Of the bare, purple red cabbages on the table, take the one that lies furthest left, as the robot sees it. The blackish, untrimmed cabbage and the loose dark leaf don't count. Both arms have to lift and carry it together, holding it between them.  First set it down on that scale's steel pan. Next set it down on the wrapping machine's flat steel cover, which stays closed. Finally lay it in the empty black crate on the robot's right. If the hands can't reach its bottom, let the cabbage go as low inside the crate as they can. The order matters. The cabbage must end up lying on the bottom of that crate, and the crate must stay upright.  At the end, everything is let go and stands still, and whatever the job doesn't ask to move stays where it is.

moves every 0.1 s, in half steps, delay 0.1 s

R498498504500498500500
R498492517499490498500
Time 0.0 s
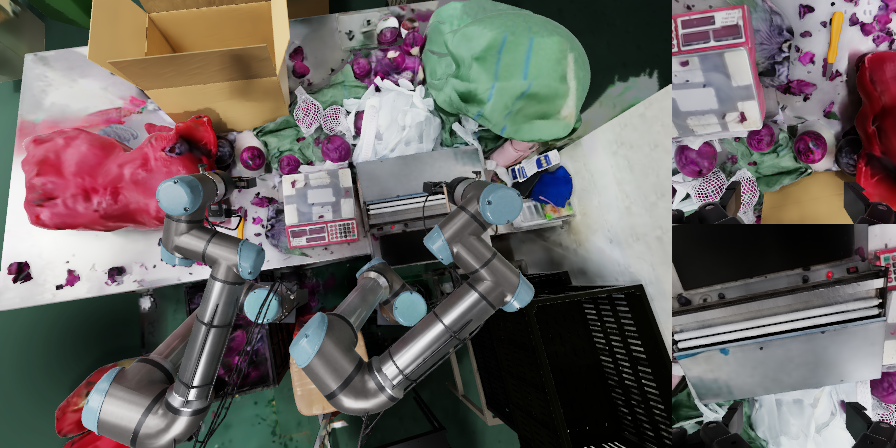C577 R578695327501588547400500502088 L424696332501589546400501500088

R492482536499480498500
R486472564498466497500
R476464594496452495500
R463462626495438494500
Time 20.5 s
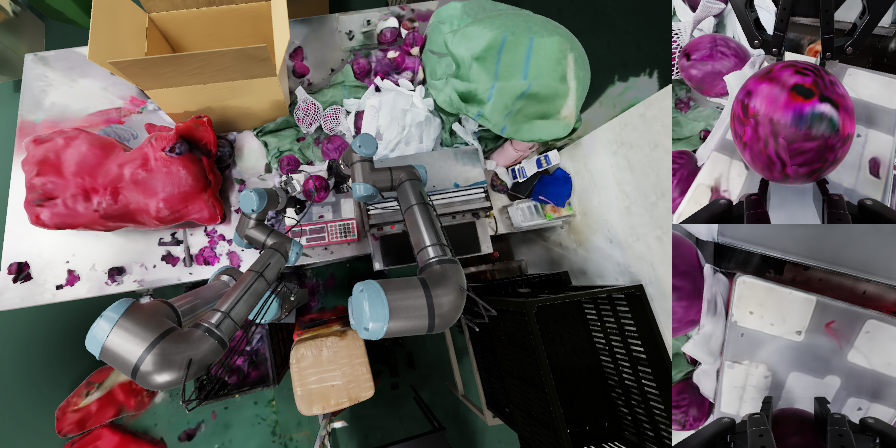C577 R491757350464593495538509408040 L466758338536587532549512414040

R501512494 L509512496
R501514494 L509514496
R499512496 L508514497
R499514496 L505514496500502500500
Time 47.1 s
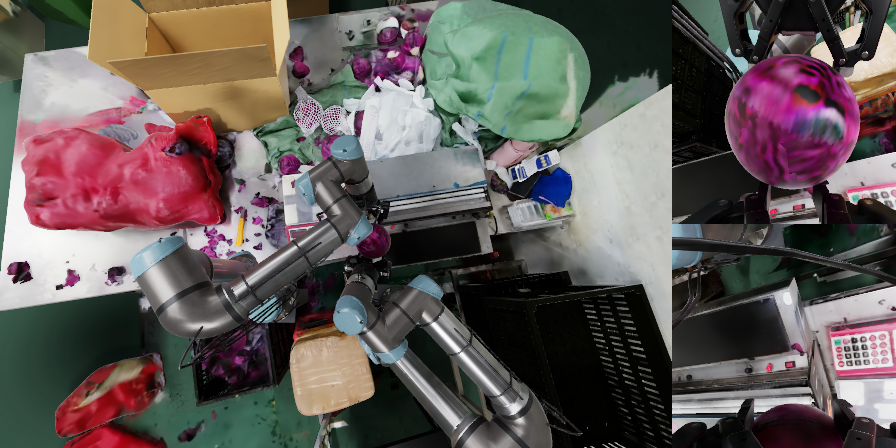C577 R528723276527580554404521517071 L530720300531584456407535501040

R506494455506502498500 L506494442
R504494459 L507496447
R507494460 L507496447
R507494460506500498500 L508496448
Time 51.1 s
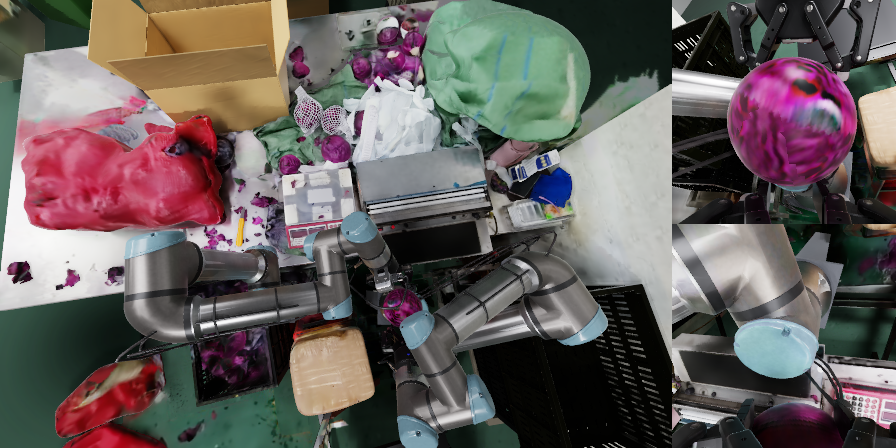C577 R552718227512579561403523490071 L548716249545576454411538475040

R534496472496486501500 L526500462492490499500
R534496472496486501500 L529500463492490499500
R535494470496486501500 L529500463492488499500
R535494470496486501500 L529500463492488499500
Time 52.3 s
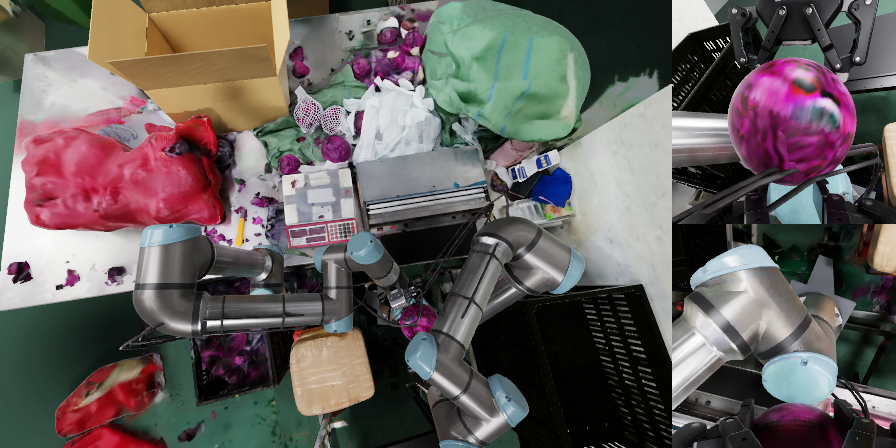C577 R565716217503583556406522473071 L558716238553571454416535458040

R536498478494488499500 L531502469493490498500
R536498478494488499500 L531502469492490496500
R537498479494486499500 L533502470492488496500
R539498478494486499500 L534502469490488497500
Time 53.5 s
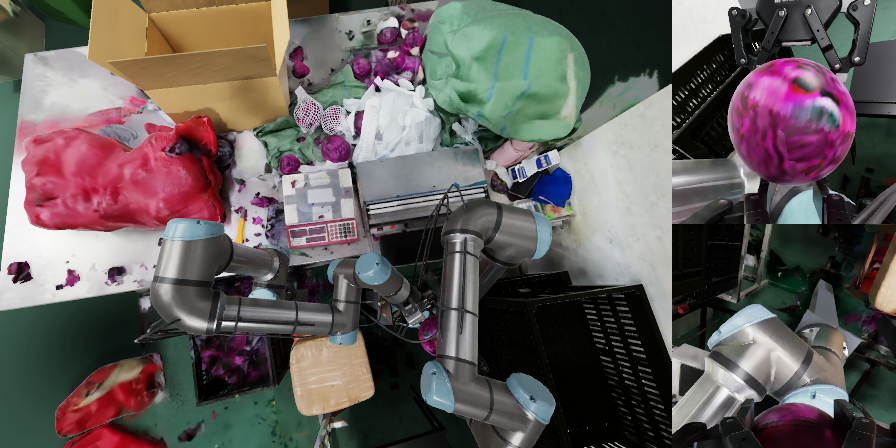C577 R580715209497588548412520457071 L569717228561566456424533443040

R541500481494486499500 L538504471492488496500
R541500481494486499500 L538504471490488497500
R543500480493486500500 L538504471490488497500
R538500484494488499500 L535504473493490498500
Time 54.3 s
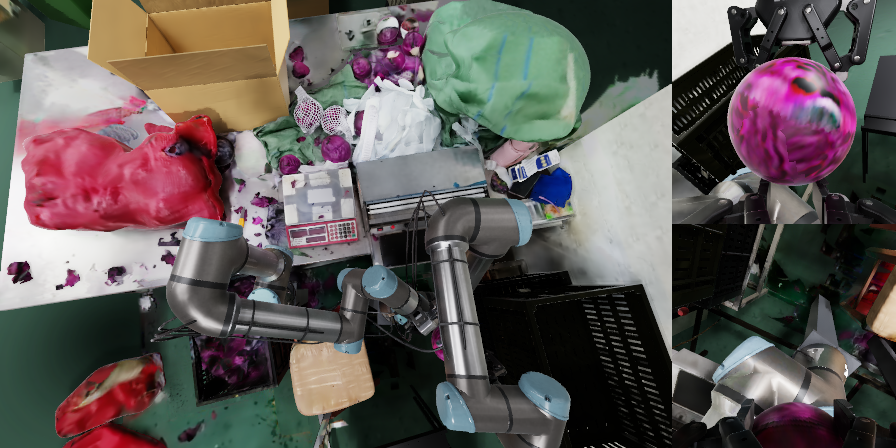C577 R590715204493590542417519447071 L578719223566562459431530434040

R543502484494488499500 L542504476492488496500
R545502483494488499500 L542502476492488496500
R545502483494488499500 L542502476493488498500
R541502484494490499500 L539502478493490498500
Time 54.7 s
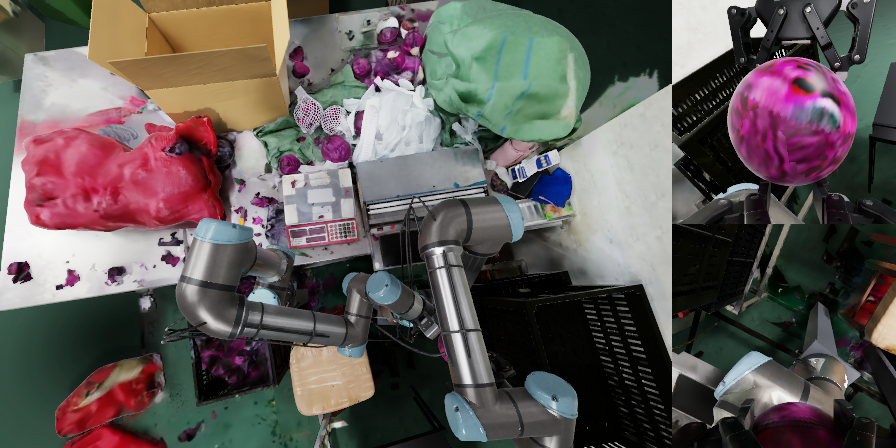C577 R596715202492592539420518442071 L583720220569560460435528430040

R542502486494490499500 L539502478495490496500
R542502486494490499500 L540502480495490496500
R543502487494490499500 L541502478495490496500
R545502486494490499500 L544504479495490496500
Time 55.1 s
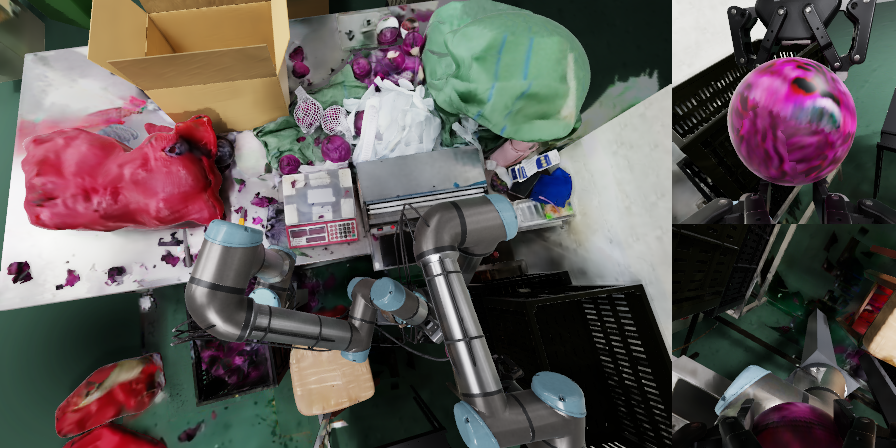C577 R601715200491593537423517439071 L587720217571559462438527427040

R546504488496490498500 L544504479493490498500
R546504488496490498500 L544504479493490498500
R546504488496490498500 L544504479493490498500
R542504488496492498500 L541502481496492498500
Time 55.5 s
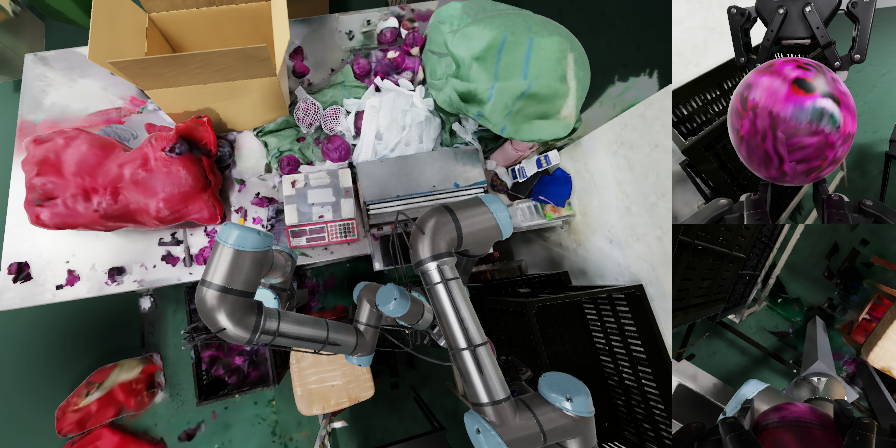C577 R606715199490593534425516436071 L591721215573558463441526424040

R542502488494492499500 L541502481496492498500
R542502488494492499500 L542502483496492498500
R544502489494492499500 L545502483496492498500
R546504490496492498500 L545502483496492498500
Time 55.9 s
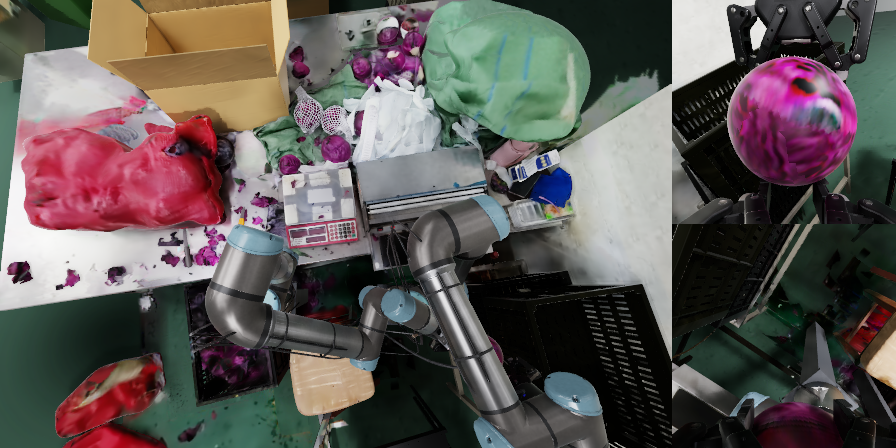C577 R611715198490594532428515433071 L596721213574557465444525421040

R547504489497492500500 L545502483496492498500
R547504489497492500500 L547502482496492498500
R547504489497492500500 L548502484494492499500
R543504490497492500500 L543502484497492500500
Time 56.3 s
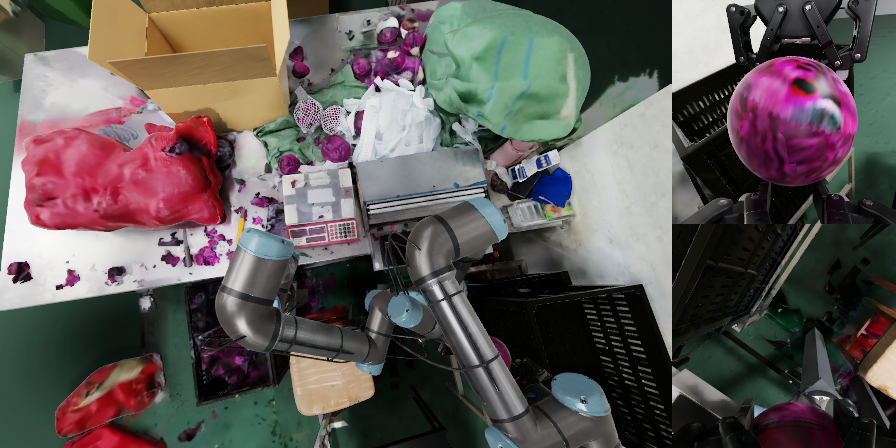C577 R617715196490595530430514430071 L601722211576556466446524419040

R543504490496494498500 L543502487497492500500
R544504492496494498500 L543502487497492500500
R544504492497494500500 L546502488497492500500
R547504492497494500500 L546502488497494500500
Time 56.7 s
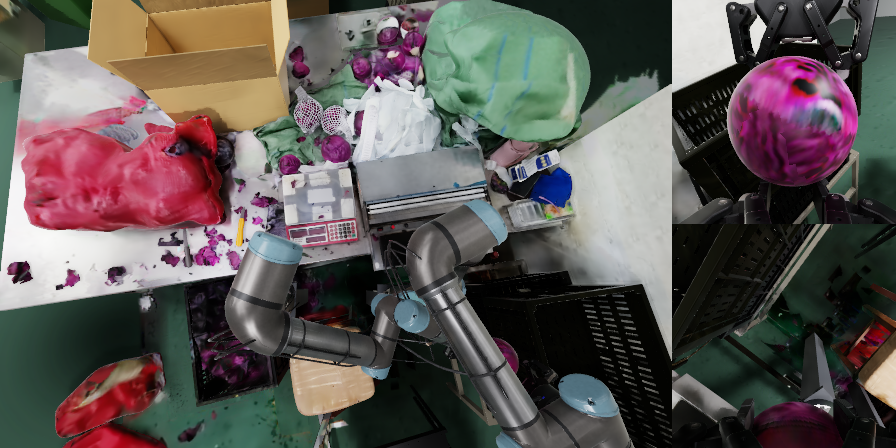C577 R622716195490595528432514428071 L606722210577556468449523417040

R547504492497494500500 L549502488497494500500
R547504492497494500500 L549502488497494500500
R547504492497494500500 L549502488497494500500
R542504493497496500500 L544502489498494501500
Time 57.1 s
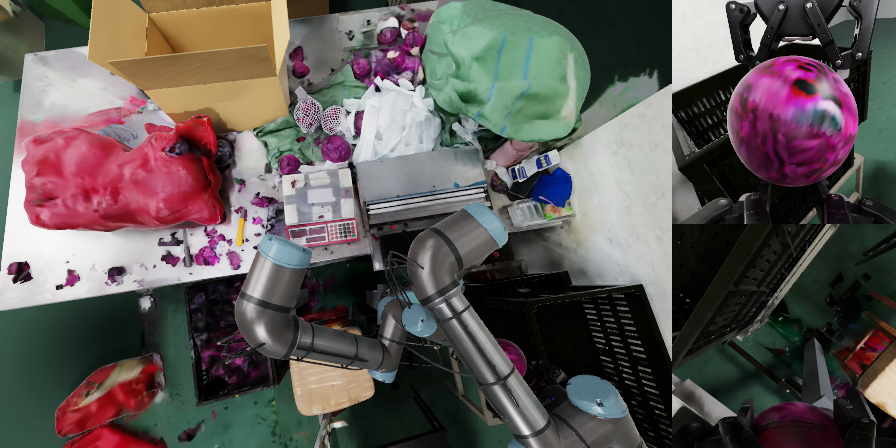C577 R628716194490596526434513426071 L612723208577555469451522416040

R542504493497496500500 L546502490498494501500
R542504493 L546500490
R545504493497496500500 L547500492
R548504494 L548500491498496501500
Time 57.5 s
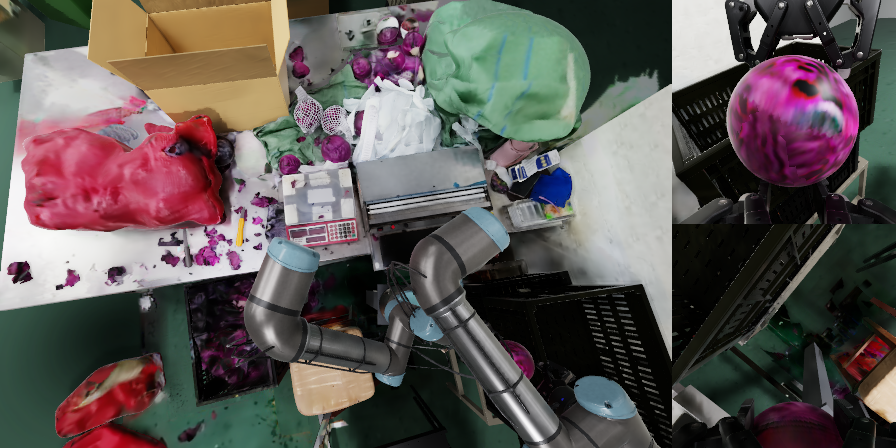C577 R633716193490596525435512425071 L617723207578556471453521414040

R546504495 L550502492
R545504496497498500500 L548502494498496501500
R542504496 L545502493
R539504495497498500500 L541502494498496501500
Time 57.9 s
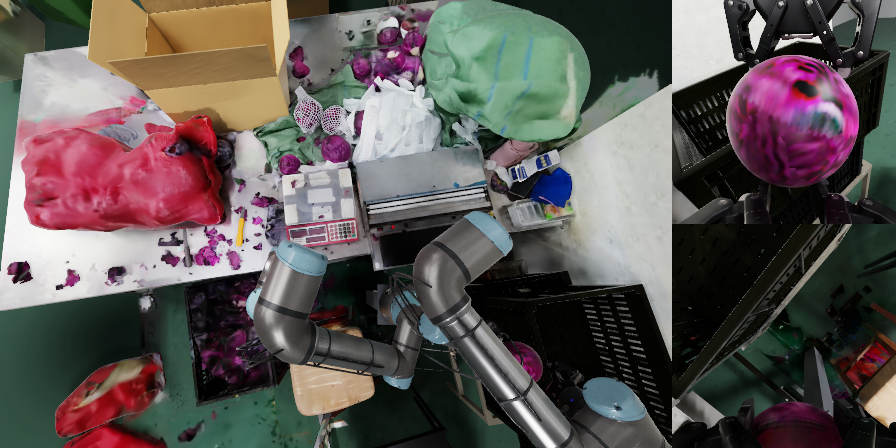C577 R639716193490597524436512424071 L623724206578556471454520414040

R532504496 L536500495
R530504497 L532500496
R528504497 L530500497501496502500
R525504496 L528500497
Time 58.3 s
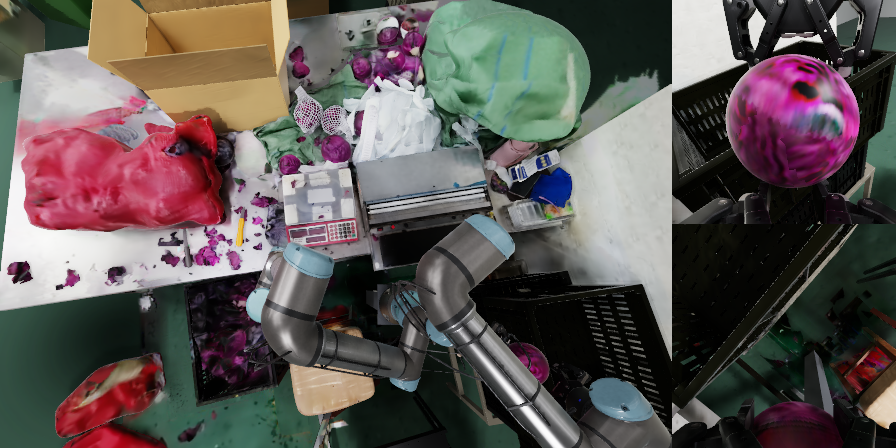C577 R643716192490597522437511423071 L627724205578557472455519413040

R523504497 L526500498
R520504497 L523500497
R519504498 L522500499
R516504498 L519500498
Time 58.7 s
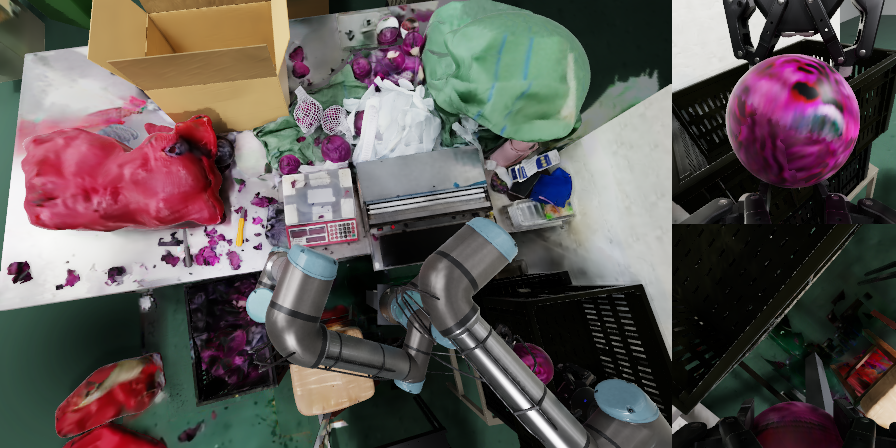C577 R646716192490597522437511423071 L630724205577557473455520413040

R514504499500498500500 L517500499
R513504500 L517500499
R512504499 L514500499
R512504499 L514500499
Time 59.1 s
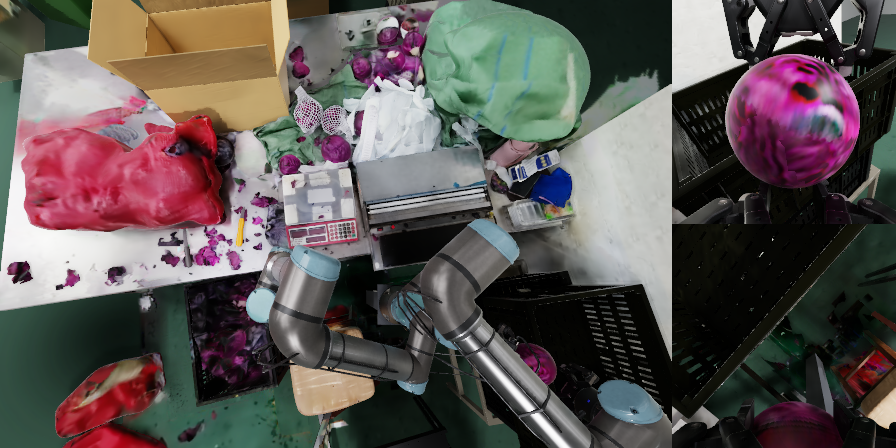C577 R649716192490597522437511423071 L632724205577557474456520413040

R509504498 L513500500
R509504498 L513500500
R507504500 L512500499
R507504500 L510500500
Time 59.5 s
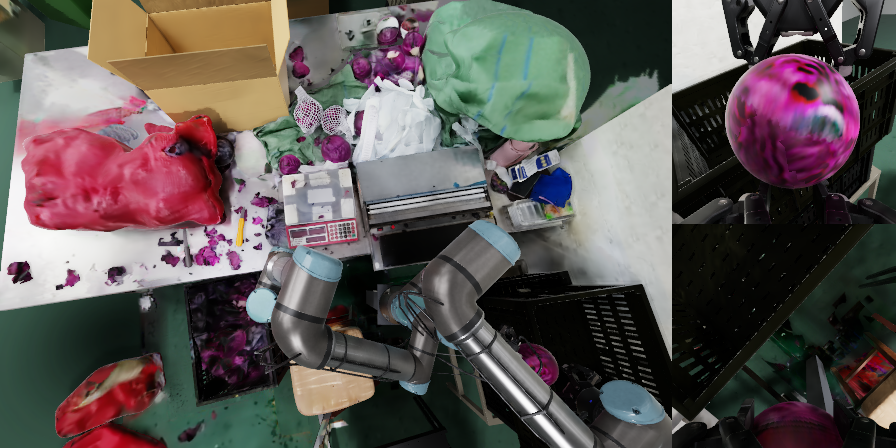C577 R650716191490597522438511423071 L633724204577557474456520413040

R507504500 L510500500
R507504500 L510500500
R507504500 L510498500
R507504500 L510498500500500500500
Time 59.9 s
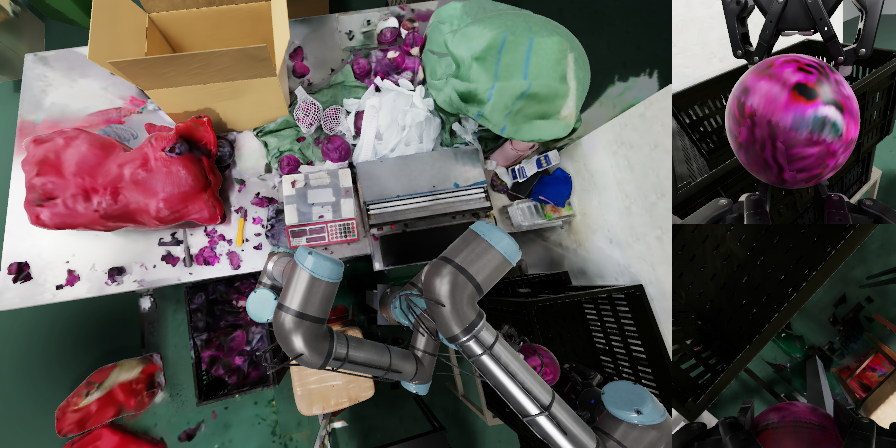C577 R651716191490597522438511423071 L634724204577557474456520413040

R507504500 L510500500
R507504500 L510500500
R506504498 L510500500
R504504499 L507500500
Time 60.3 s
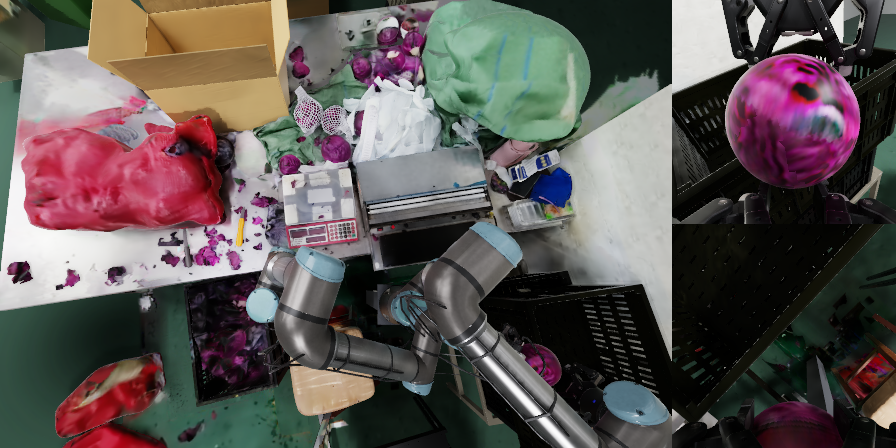C577 R652716191490597522438511423071 L635724204577558474456519413040

R502504499 L506500501
R500504500 L506498501
L503498500
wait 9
R512504499 L516498501501500502500
R522504499 L526500501
R533504497500500500500 L537500499
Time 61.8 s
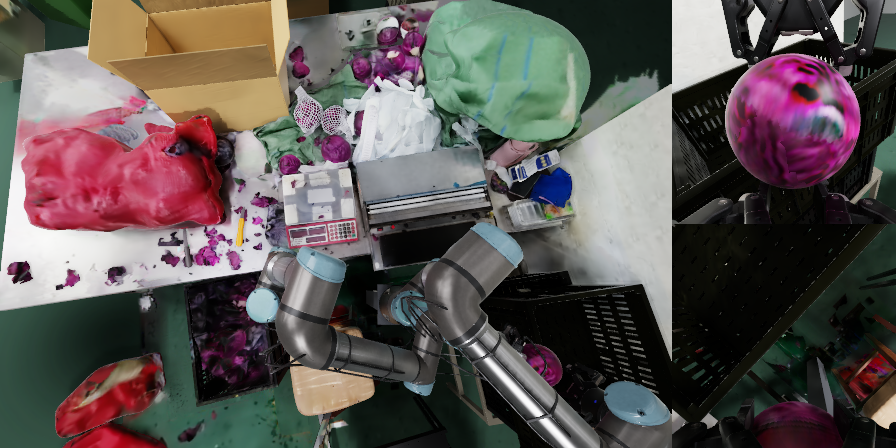C577 R653716191491597522438511423071 L636725204577558474456519413040

R540506497 L544500499
R545506496 L549500498501500502500
R543506497500502500500 L547500499
R543506497 L547500499502500503500
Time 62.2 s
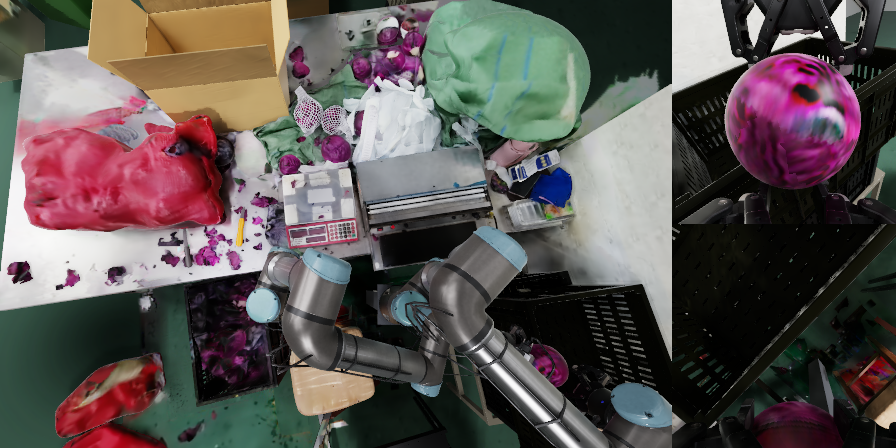C577 R657717191491597522438511423071 L641725204576559474455519413040

R543506497 L548500501
R544506499502504499500 L550500502504502502500
R544506499 L551502501
R546508498 L551502501
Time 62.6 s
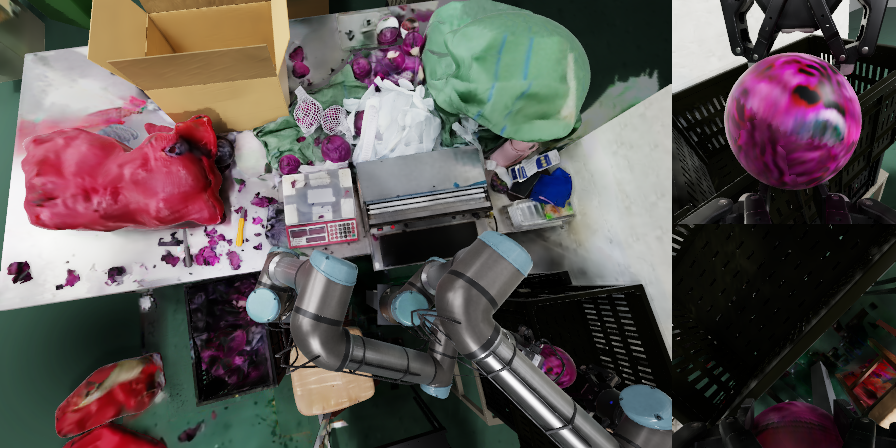C577 R663717191492597522437512423071 L646725204576560474455520413040

R542508498503504500500 L548502501504502502500
R542508498 L548502504
R543508500503506500500 L548502504504502502500
R543510500503506500500 L549502505506504501500
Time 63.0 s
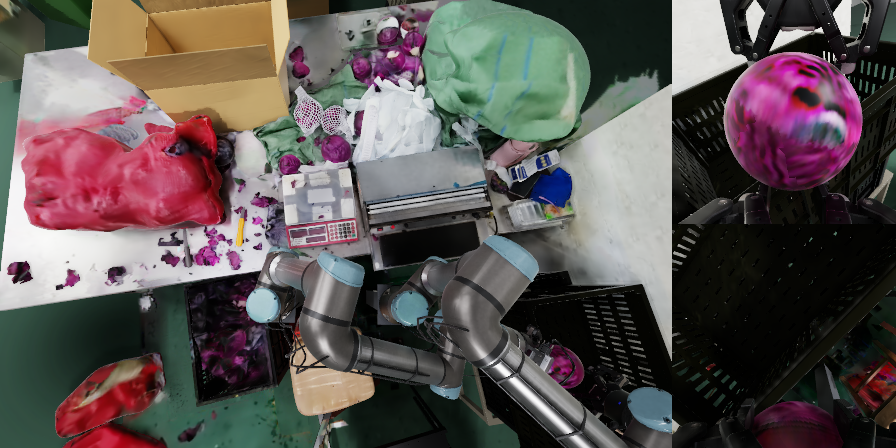C577 R669717190493597523436513425071 L653726204575562475454521414040

R544510499504506502500 L551502504506504501500
R543510500504506502500 L548502504506504501500
R543512500504506502500 L548502504506504501500
R541512501506508501500 L548504506507504502500
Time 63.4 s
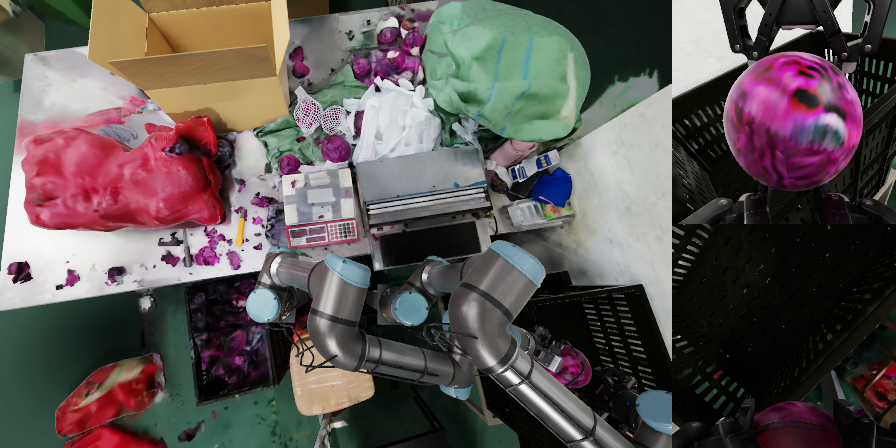C577 R674718190493597524434514426071 L658726204574563475452522415040

R541514501506508501500 L549504508507504502500
R540514502507508502500 L548504506507506502500
R540516502507508502500 L549504508508506501500
R540516502507508502500 L547506509508506501500
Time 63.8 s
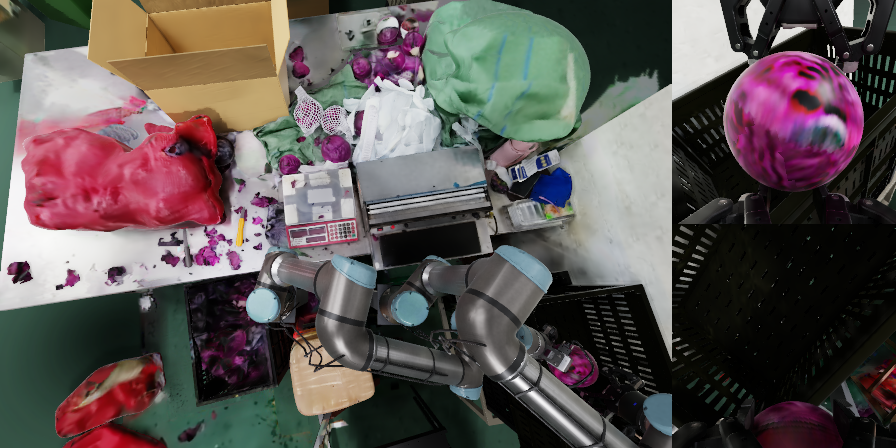C577 R679719190494596526431515429071 L664727205572564475450524417040

R538518504510510503500 L547506509508506501500
R538518504510510503500 L546508510510506500500
R536520505511512504500 L547508512510506500500
R536522505511512504500 L546508510512508499500
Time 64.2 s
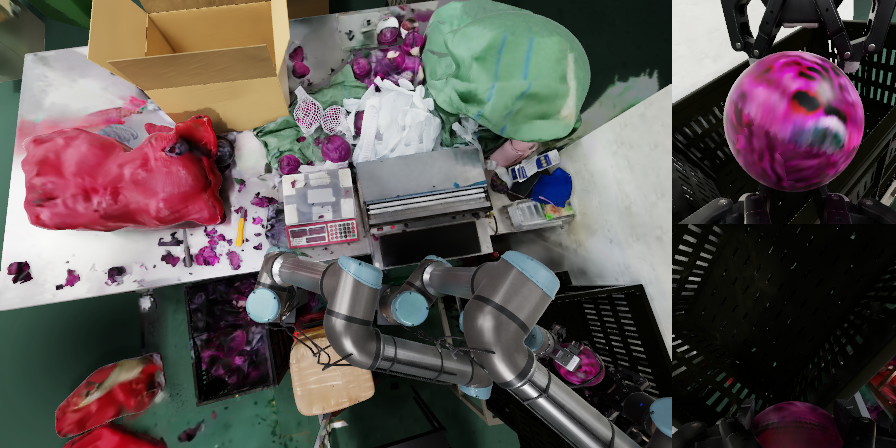C577 R684720191495595530428517432071 L669728206571566476448527419040

R535524506512512503500 L545510513512508499500
R535526506512514503500 L545510513512508499500
R533526507514514505500 L544512514513508500500
R532528509514514505500 L544512514514510499500
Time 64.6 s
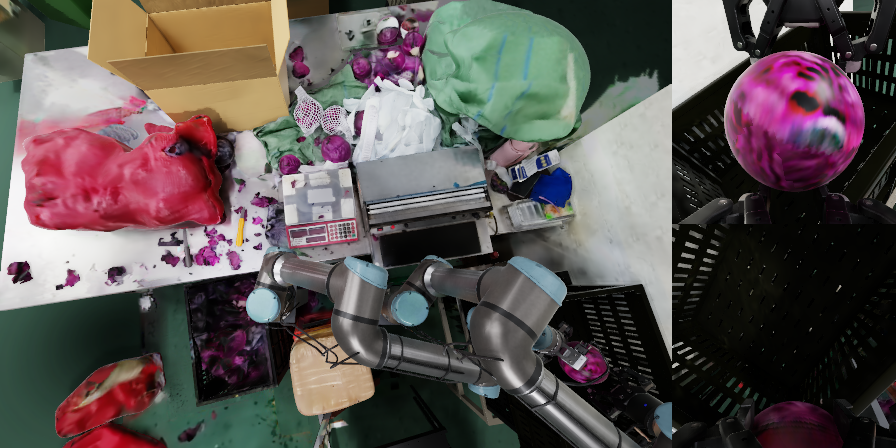C577 R689723191496594534425520437071 L674729208571567477445531422040

R532528509515516506500 L544512514514510499500
R530530510516516505500 L542514516516512498500
R528532511516516505500 L542514516518512497500
R526534511518518507500 L541516517518512497500
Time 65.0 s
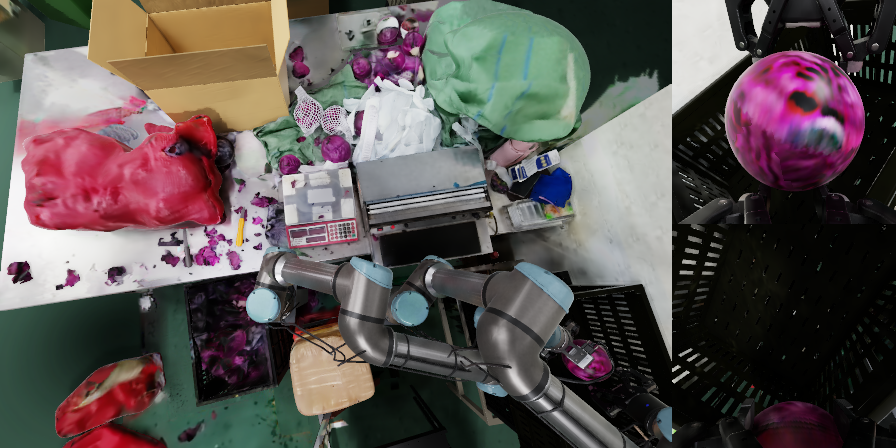C577 R692725192497592539421522443071 L679730210570568478443535426040

R526536511518518507500 L541516517519514498500
R524538512519518508500 L541518517520514497500
R523540513520518507500 L541518517520516497500
R520542513522518509500 L539520518523516497500
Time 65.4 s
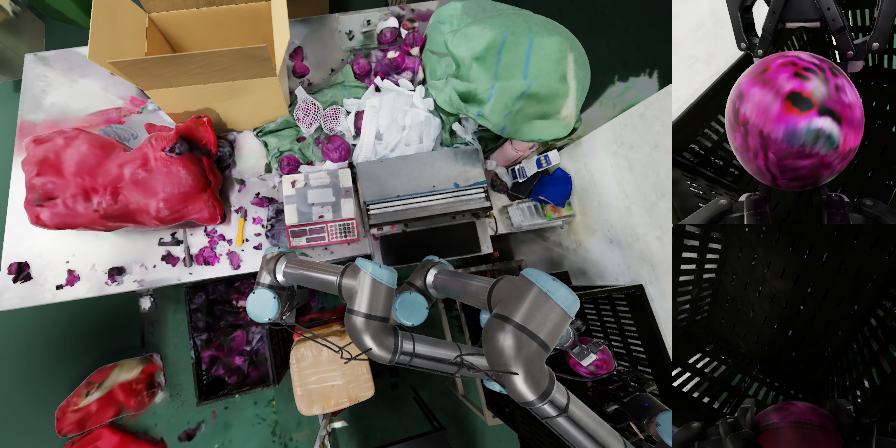C577 R696729193498589546416524451071 L684733212569569480439542433040

R518544514522518509500 L536520518523516497500
R515546513523518510500 L536522518525518496500
R514550515523518510500 L535522519528520497500
R512548516521518511500 L533522517526520498500
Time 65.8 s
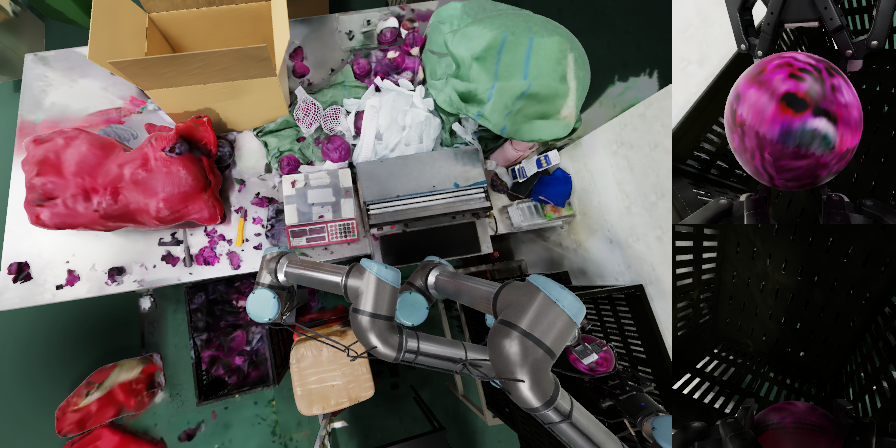C577 R699733194500585553413525459071 L688735215569571482435548441040

R509550516521516511500 L531522517528520497500
R507550515521514511500 L529522515528522497500
R505550514521514511500 L527522515528522497500
R503550513521512511500 L525522513529522498500
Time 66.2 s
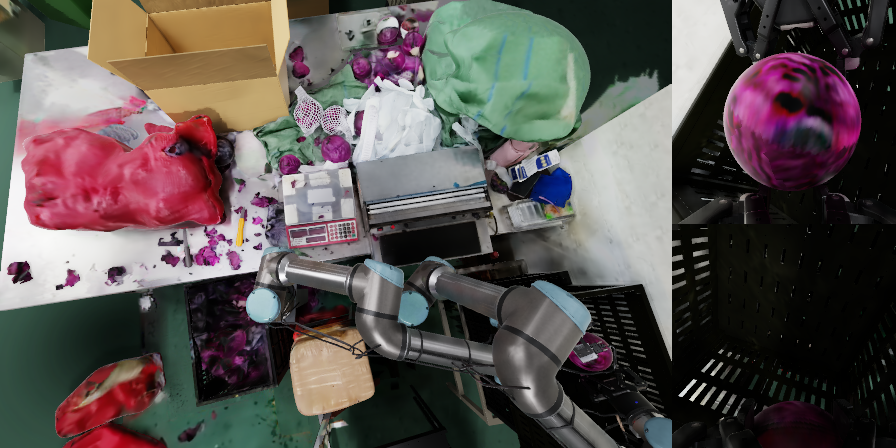C577 R700738196500580560409525467071 L692738217568572484431555452040

R501552514521510511500 L524522512530522497500
R499550516521510511500 L521522511529522498500
R497552515520508513500 L520524510530524497500
R495552514518506511500 L519524508530524497500
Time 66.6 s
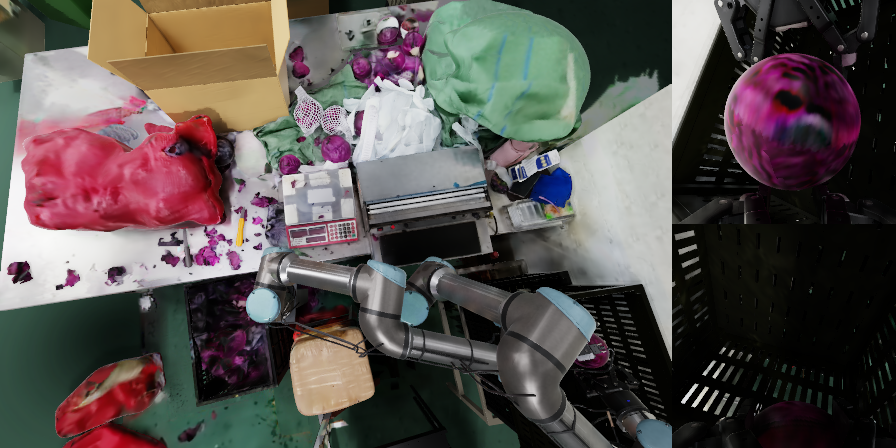C577 R701744197501574567406524474071 L695741219567573488427561468040

R494550515518506511500 L518524507529524498500
R493550513518504511500 L515524506530524500500
R491550514516504511500 L514526505530524500500
R488550514516502511500 L511526504530524500500
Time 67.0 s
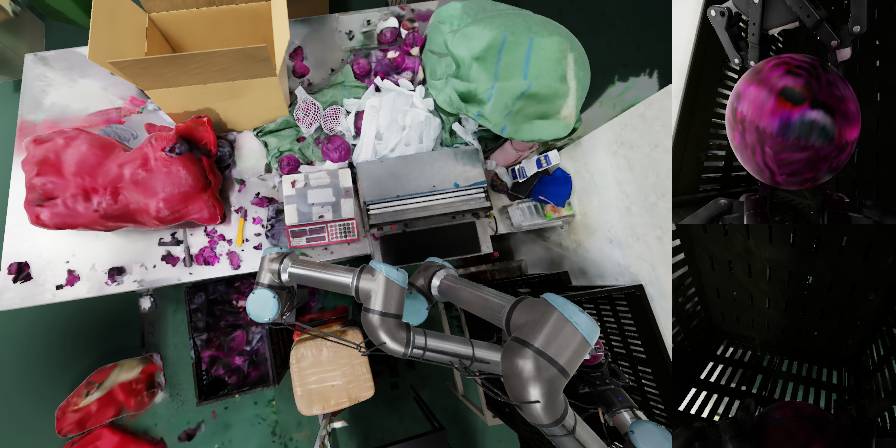C577 R701750199499569572405522478071 L697743221566574490425564483040

R487550513516502511500 L508528501528526501500
R485550514514500509500 L507530500528526501500
R486550511513500510500 L506530498527526502500
R484550512512500509500 L503530498527524502500
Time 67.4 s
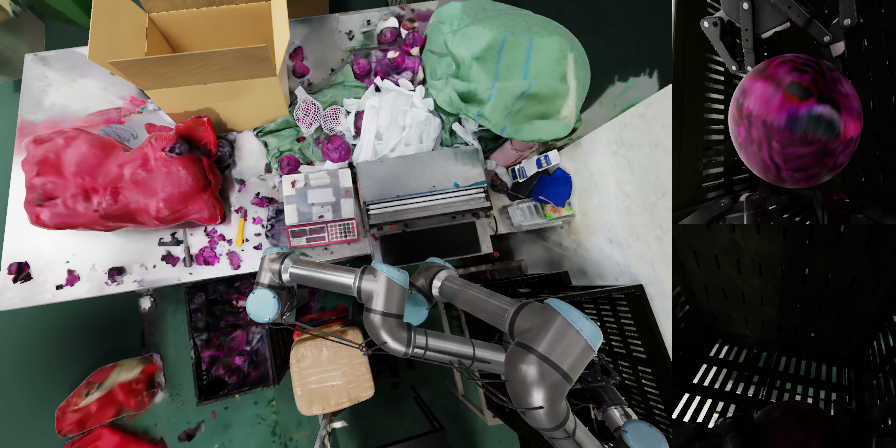C577 R700755200498565576404520480071 L698746222565575493424565498040

R483550513512498509500 L503532498525524503500
R481548512509498508500 L502532496525524503500
R481548512509498508500 L499532496525524506500
R480546510507498510500 L499532496525522506500
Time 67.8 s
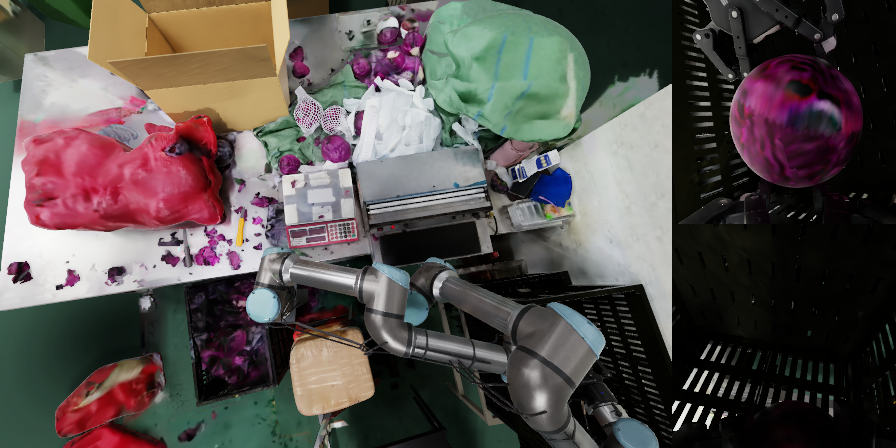C577 R699761201495562578404518480071 L698749223564577495424564513040

R480544510506496508500 L498532494522522506500
R483536508505496506500 L498528494516518505500
R483534508505496506500 L496528495516516505500
R483532508504496505500 L495526494515514506500
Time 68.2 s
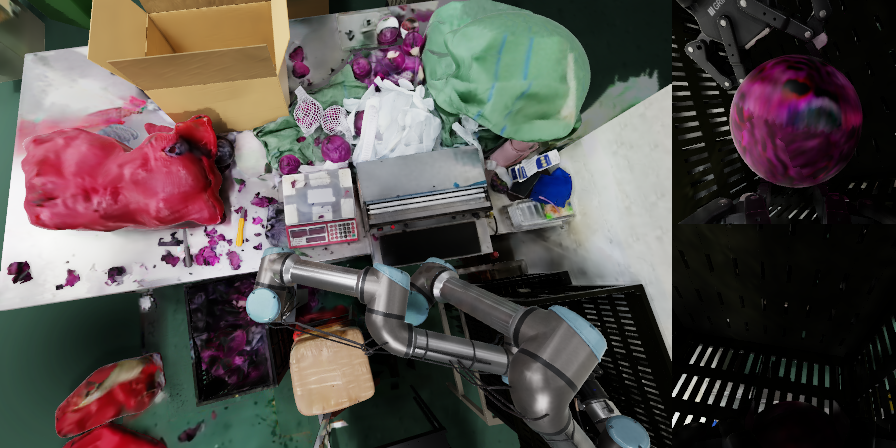C577 R697765202493560580403516480071 L698751223562579496424561523040

R484530509504496505500 L495526494515514506500
R484530509502496506500 L495526494512512506500
R486528508502498506500 L496524495512512506500
R486526508502498506500 L496524495509512506500
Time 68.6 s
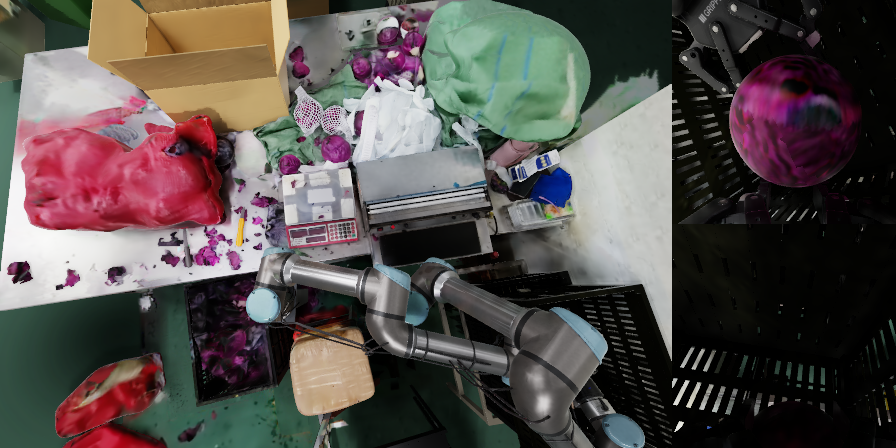C577 R696768202491559580403514479071 L697753223560580498424557531040

R486524508 L496522495509510506500
R488522507 L496520495508510504500
R489516506 L498518494507506502500
R489516506502498503500 L498516494505506504500
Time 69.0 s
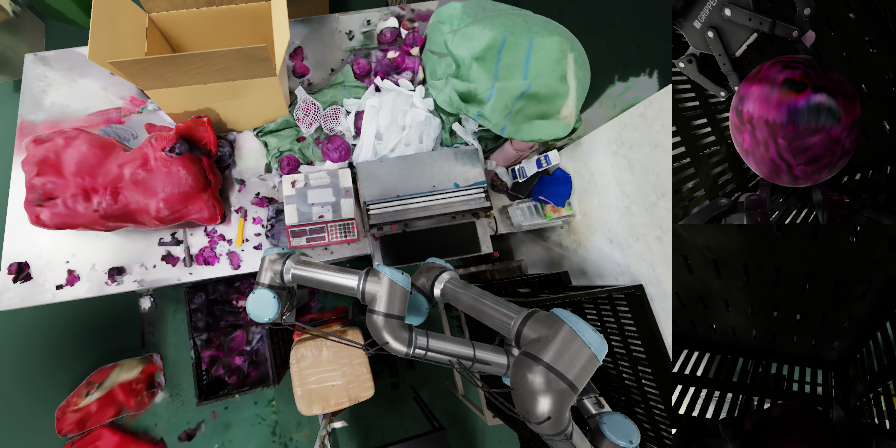C577 R694770203490559580403513478071 L697755223558581498425555537040

R491514504 L498516494505506504500
R491514504 L495518494505506504500
R491514504502496503500 L497518492505506504500
R491514504 L497516492505504504500
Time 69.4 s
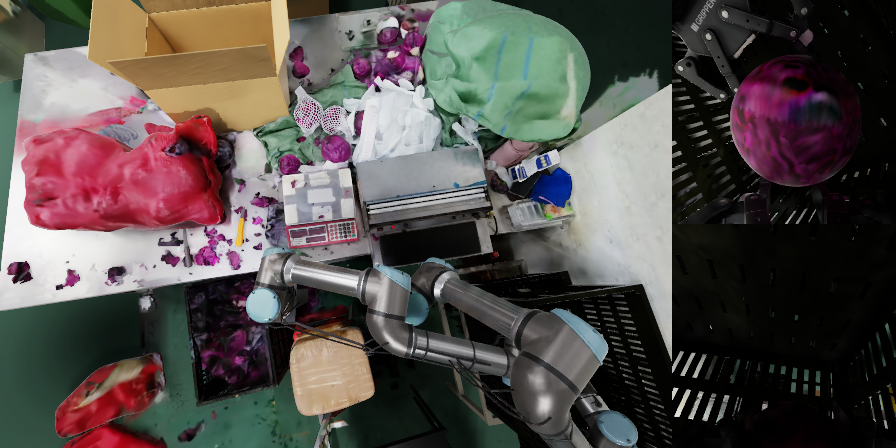C577 R694771203489558580403512478071 L696756223558582499425553539040

R492512506 L496518495505504504500
R492512506 L496518495505504504500
R492510506 L498516494504504502500
R492510506500498503500 L498514494502504503500
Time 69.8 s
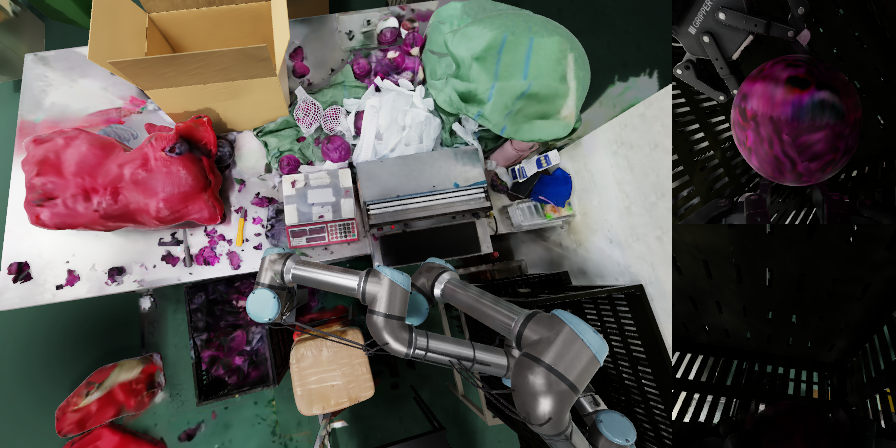C577 R693773203488558580403512477071 L696757223557582500425552541040

R492512506 L498516494502504503500
R492512506 L498516494504504505500
R492512506 L498514494502504503500
R492512506501498504500 L498514494502504503500
